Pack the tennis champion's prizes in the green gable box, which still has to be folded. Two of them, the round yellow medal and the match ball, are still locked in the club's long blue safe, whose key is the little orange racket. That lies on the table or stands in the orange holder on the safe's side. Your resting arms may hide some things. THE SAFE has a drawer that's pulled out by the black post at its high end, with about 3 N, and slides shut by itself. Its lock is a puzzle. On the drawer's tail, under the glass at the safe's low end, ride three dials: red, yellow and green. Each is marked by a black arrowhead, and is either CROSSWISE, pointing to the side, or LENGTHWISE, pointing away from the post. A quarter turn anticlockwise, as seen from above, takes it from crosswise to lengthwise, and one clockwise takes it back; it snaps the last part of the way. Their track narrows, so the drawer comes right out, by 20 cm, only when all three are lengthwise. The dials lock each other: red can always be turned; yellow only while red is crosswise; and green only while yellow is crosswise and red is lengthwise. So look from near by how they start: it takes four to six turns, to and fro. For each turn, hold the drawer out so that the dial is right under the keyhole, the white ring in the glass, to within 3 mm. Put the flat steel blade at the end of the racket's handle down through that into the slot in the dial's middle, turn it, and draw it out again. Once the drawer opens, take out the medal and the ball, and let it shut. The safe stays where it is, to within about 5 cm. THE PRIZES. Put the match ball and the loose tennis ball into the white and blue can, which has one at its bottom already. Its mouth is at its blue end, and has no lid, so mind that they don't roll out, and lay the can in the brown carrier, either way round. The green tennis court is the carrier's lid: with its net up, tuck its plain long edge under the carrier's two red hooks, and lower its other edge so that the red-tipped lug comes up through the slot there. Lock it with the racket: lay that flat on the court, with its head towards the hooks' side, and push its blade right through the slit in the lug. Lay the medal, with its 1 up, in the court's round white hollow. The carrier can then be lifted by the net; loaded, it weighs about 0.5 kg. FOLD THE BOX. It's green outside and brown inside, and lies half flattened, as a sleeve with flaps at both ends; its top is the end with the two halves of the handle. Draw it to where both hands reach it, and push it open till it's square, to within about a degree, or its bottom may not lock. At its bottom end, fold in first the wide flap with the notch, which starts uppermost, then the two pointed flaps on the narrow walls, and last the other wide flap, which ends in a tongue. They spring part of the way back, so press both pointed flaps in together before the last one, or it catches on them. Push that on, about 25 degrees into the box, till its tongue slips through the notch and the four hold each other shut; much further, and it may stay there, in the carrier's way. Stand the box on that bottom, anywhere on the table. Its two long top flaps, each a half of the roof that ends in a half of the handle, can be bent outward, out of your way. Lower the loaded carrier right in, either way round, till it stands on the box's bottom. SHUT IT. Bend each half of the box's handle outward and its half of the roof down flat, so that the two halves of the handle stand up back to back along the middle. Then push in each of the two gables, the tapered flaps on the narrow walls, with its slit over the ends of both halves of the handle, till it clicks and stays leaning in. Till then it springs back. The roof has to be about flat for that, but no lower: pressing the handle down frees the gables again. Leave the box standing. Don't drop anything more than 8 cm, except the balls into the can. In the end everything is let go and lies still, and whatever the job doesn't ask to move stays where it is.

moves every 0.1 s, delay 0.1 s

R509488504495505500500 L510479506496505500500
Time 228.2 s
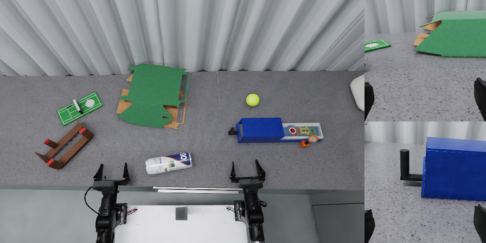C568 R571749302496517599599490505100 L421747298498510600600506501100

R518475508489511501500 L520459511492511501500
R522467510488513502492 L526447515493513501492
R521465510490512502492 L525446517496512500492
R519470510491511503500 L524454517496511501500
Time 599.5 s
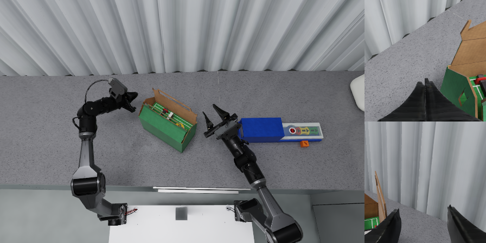C568 R526692343449501586585488551047 L447711369557554562573500432000

R539518524484520493513
R534522520482517492509
R523528511479510492513
R513532503477503492510
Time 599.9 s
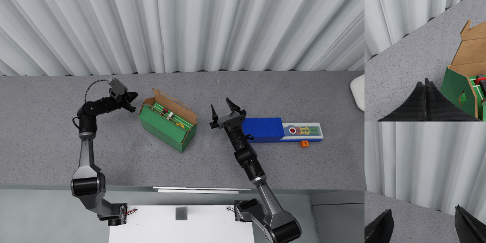C568 R537694350468516593593486534063 L447711369557554562573500432000

R497533494476495494513
R486530487476490495509
R482523485481488497507
R482516485486488498500
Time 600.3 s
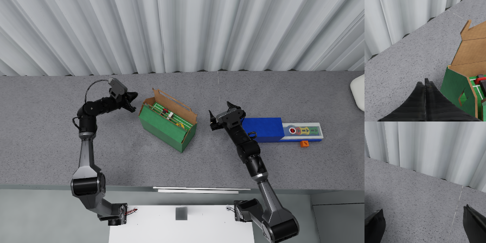C568 R536702348466541585590489542079 L447711369557554562573500432000

R483512486489489499505
R482510487490489500500
R482509486491489501505
R481507484491488502500
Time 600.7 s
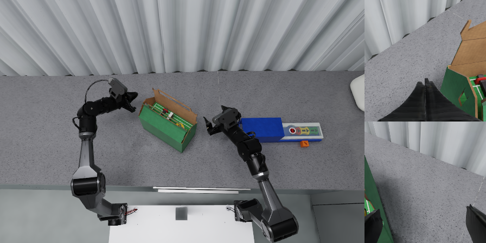C568 R530704343456549575584492554085 L447711369557554562573500432000

R480506483492487502505
R479505482492486502500
R476503480493484502507
R476501479493484503506
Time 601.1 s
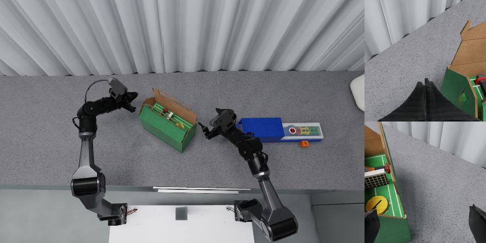C568 R525704338447553566576495565091 L447711369557554562573500432000

R477500480494484503500
R483501484495488503500
R485501486495489503505
R486500487496490503505
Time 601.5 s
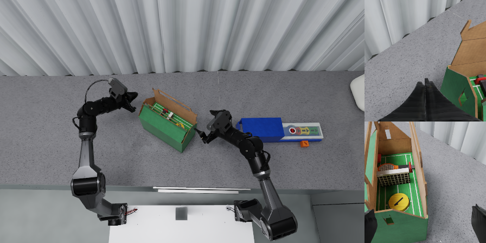C568 R520702333438553558567496575096 L447711369557554562573500432000

R486500487496490503500
R487500487496491503500
R487501488495492503500
R488501488495492503500
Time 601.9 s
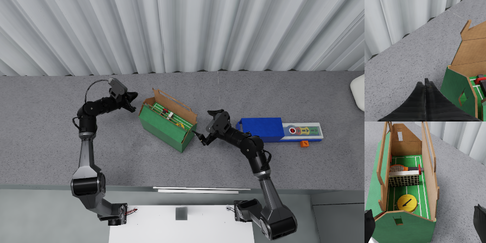C568 R518701331434552554561495579099 L447711369557554562573500432000

R487501488495491503500
R488502488495492503500
R490503490495494503500
R492504492495495503500
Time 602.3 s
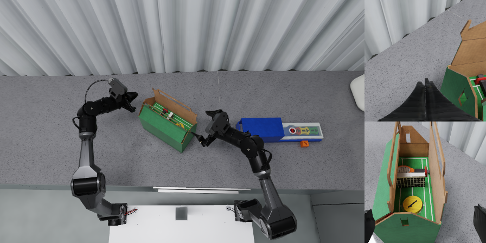C568 R516700330432552551558495582099 L447711369557554562573500432000

R492504492494496504500
R492504492494496504500
R492504492494496504500
R493505492494496503500
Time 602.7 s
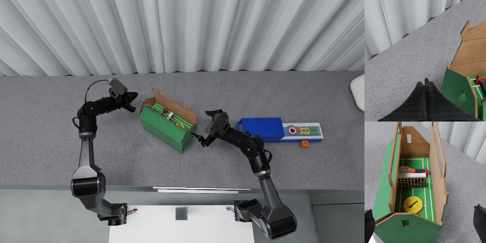C568 R516699330431552551557495582099 L447711369557554562573500432000

R493505492494496503500
R493505492494496503500
R493504492494496503500
R493505493494496503500
R493505493494496503500
R493505493494496503500
R493505493494496503500
R493505492494496503500
R484510495489494501500
R476515497484493499500
R471517502483494497500
R472519505485495494500
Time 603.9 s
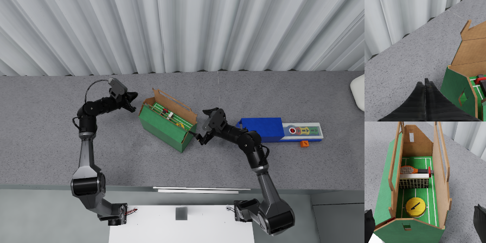C568 R513701332431556547555498583099 L447711369557554562573500432000

R473517507488496494500
R473516507489497494500
R473515506490498494500
R474514505490498494500
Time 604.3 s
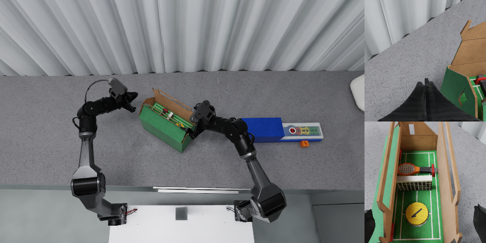C568 R504705338436565541554500584099 L447711369557554562573500432000

R481511497492498496490
R488507488494498498490
R493504483495498499483
R494501482496498500488
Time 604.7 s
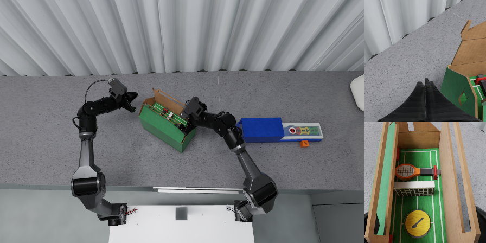C568 R499709340440570538554501584088 L447711369557554562573500432000

R495501482496498500485
R496501482496498500490
R497501482496498500486
R497501482495498499490
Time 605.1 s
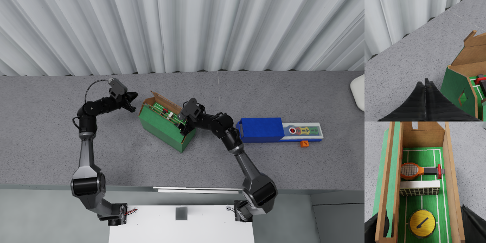C568 R497709339440571538554501584068 L447711369557554562573500432000

R498502483495498499487
R499503483495498499491
R499504484496498499488
R500505485495498499491
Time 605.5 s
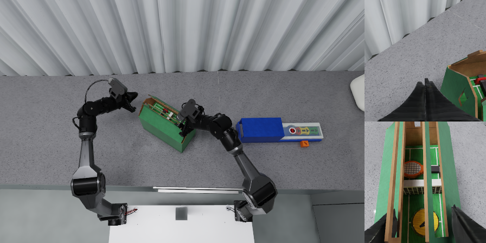C568 R496710338441572537555501584051 L447711369557554562573500432000

R500506485495498499488
R501507486495498499491
R501509486495498498487
R501510486495498498491
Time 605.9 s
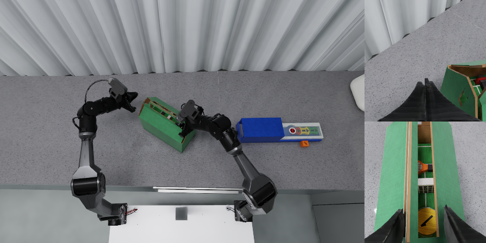C568 R496711338442573537554501584035 L447711369557554562573500432000

R501514487495498498484
R501517487494498497487
R501520487494498497488
R501521487494498497494
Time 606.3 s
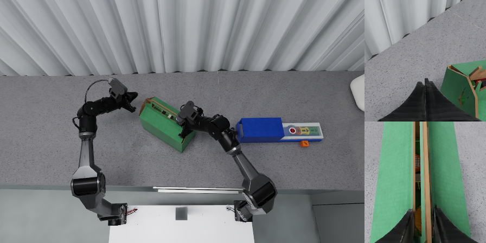C568 R496714337443574536555501584016 L447711369557554562573500432000

R501524487494498497500
R501524488495498498500
R502520488496498498500
R502516488496498499500
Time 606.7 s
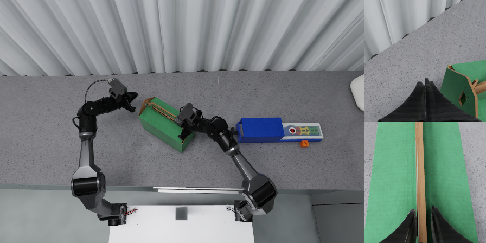C568 R496719337445575535555502583012 L447711369557554562573500432000

R502514487495497499500 L507503496
R502512487495497499500 L512505492
R501511486495498499500 L511503492
R501510486495498499500 L513499491
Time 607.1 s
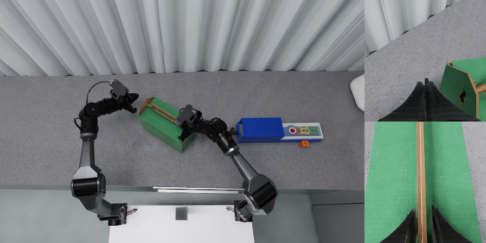C568 R496721337445575535555501584012 L448714369557555561574499433000

R502510486494498499500 L512497492
R502509487494498499500 L512498492502500501500
R502509487494498499500 L511498492
R502510486494498499500 L507497494
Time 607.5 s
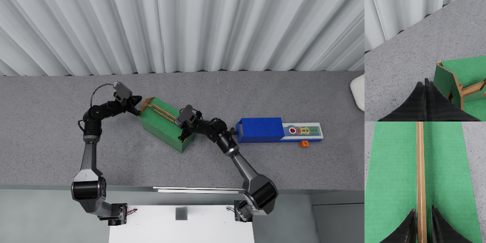C568 R496721337444575536555501584012 L452715367557555562574499433000

R501508489495498499488 L504496496
R501506491497499499488 L503495497
R502505494 L503495497
R502504495499499498500 L502495497
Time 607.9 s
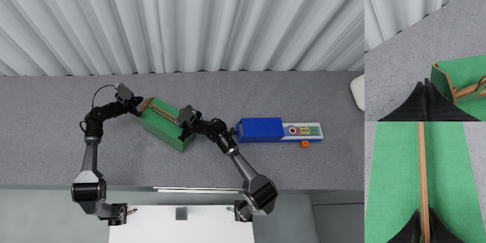C568 R496721337444575536555501584004 L453715366556555562574500433000

R502504495 L502497498
R501504495 L501498499
R501504495 L501498499
R501504494 L501498499
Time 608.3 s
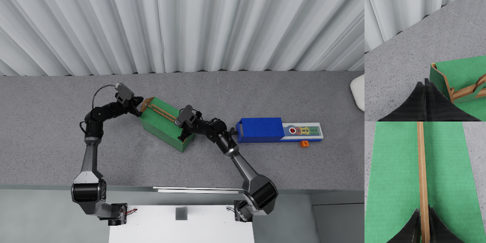C568 R496721337444575536555501584004 L453714366556554562574500433000

R502504495 L501497499
R502504495 L501497499
R502504495 L501498499
R501504494 L501497499
R501504494 L501497499
R501504495 L501497499
R502504495 L501497499
R502503495 L501497499
R501504495 L501498499
R501504495498499499514 L501498499
R501504495498499499507
R501503494
R500503493
R501503493
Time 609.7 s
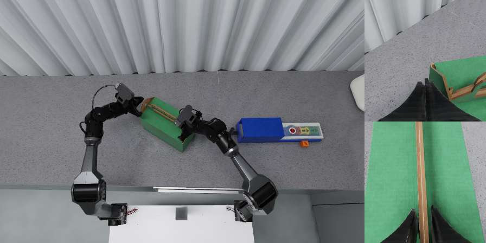C568 R496721337445575537555500583011 L453714365556554562574501433000

R501503493
R501503493
R501505494
R501507495498498500500
R502509497498497500500
R502510498498497500500
R502509497497498500500
